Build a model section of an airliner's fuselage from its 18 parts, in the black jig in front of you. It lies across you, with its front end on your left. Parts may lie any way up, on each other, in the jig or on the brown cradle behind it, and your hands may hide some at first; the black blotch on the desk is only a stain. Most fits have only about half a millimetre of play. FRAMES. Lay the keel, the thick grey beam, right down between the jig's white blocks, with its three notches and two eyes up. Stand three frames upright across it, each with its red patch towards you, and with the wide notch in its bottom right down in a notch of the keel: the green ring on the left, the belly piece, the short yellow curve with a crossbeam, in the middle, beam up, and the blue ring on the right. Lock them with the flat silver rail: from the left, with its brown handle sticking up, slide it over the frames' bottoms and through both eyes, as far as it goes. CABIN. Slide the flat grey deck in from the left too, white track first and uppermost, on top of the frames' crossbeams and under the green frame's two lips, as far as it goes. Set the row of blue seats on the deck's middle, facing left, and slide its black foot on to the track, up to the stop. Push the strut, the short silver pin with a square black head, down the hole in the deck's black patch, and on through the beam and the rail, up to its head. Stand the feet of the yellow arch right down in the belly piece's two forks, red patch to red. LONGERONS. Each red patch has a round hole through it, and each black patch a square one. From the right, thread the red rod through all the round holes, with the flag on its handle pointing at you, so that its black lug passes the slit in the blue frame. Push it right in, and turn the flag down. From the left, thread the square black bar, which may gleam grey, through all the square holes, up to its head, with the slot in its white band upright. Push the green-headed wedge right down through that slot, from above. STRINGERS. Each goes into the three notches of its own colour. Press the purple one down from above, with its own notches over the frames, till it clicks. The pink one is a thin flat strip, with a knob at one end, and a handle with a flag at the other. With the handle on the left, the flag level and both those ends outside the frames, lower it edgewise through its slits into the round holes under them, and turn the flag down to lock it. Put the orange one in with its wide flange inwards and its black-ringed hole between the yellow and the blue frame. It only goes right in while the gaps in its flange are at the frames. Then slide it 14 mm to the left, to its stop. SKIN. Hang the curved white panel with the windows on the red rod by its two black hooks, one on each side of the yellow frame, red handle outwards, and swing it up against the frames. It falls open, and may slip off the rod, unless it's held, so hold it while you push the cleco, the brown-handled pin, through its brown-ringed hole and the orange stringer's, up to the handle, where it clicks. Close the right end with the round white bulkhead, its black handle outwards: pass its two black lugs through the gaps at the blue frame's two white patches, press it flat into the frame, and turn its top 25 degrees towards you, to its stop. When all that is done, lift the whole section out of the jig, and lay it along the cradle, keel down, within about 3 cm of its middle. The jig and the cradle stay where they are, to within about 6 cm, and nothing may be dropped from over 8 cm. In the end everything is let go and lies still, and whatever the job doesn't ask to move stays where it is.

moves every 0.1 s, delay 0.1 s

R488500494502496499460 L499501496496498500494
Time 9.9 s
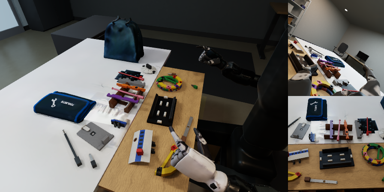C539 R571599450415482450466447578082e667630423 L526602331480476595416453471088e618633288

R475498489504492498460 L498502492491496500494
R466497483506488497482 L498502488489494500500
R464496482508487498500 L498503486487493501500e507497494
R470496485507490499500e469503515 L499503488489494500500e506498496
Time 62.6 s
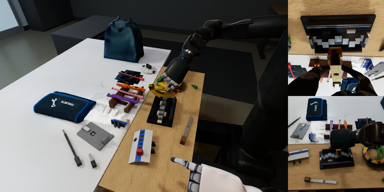C539 R523615395453587511474498404018e582572465 L521607306440548564429431486062e622608251

R500507499 L500503497
R498504500 L500502497e506508509
R498505500 Le506509510
R499507500e498496499 L500502498
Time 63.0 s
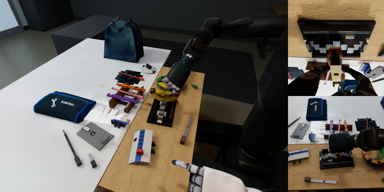C539 R523617394451587511476499403018e582571465 L521607305439549563430430486062e623609252

R499508501e498495499 L499502499
R500506502
R498500501
R498498500 Le503506506
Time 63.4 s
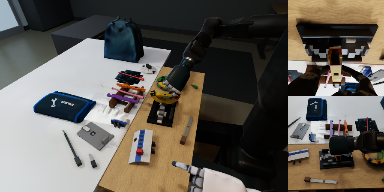C539 R524621394452587511476499403018e581570465 L521608304439549562430430485062e624610254

R498498500 Le503505506
R498498500
R498498500
hold
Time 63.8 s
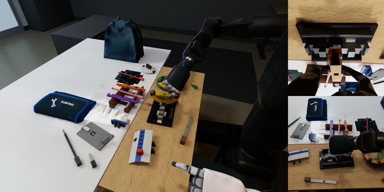C539 R524620394452587511475499403018e581570465 L521608304439549562430431485062e625611255

hold
hold
hold
R500502500
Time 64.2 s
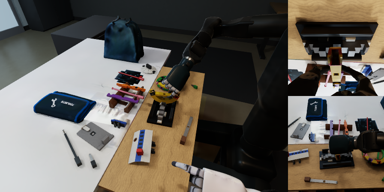C539 R523620394452587511475499403018e581570465 L521608304439549562430431485062e625611255

R501503499
R501504499501500501490
R501505500
R502506499501500501490
R503506499
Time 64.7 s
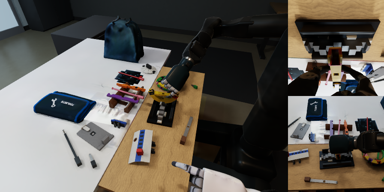C539 R522620395449585513474499403018e581570465 L521608304439549562429431486062e625611255

R504507498e499498499
R503506498500500500490e499498499
R502506499
R501503498
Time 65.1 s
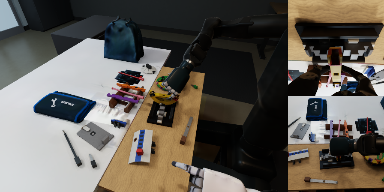C539 R523623395450585514474500404018e581571465 L521608304439549562429431486062e625611255

R501504498
R501504498
R502505499
R501505499
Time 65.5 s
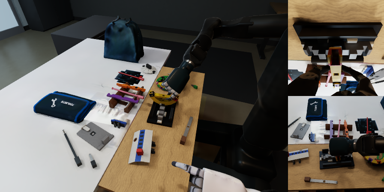C539 R523623394449585513474500403018e581571464 L521608304439549562429431486062e625611255

R502506499
R502507499
R502507499
R502508499
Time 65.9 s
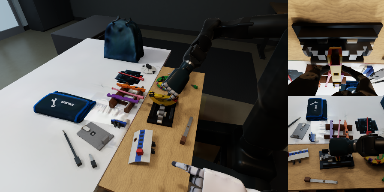C539 R522624394448585513474499403018e581571464 L521608304439549562429431486062e625611255

R503509499
R500500500500500500490
R500500500
hold
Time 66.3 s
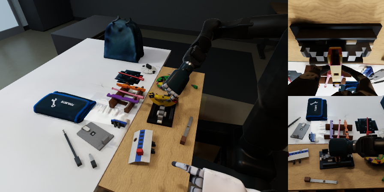C539 R522624394448585513475499403018e581572464 L521608304439549562429431486062e625611255

R501502500
R500499501
R500496502
R500497501
R500497500
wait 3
R501500498
R501500497500501498490
R502500497
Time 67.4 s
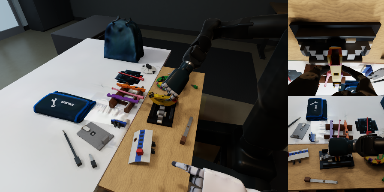C539 R522624394449585513474499404018e581572464 L521608304439549562429431486062e625611255

R502499497500501498490
R503500497
R503500496499501498490
R502503497
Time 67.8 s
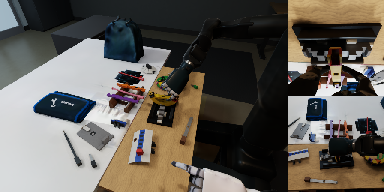C539 R523624394451586514472500404018e581571464 L521608304439549562429431486062e625611255

R502505498
R501506499
R501506499
R501506499
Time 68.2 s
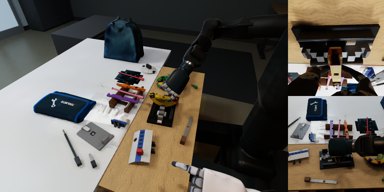C539 R523624393451586513472499404018e581572463 L521608304439549562429431486062e625611255

R501507499
R501507499
R501507499
R501506499
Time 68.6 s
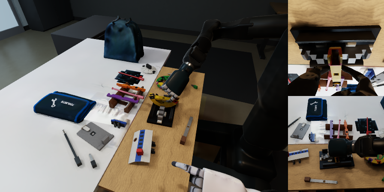C539 R523626393451586513472499404018e581573463 L521608304439549562429431486062e625611255

R501506499
R501506499
R502507499
R501507499
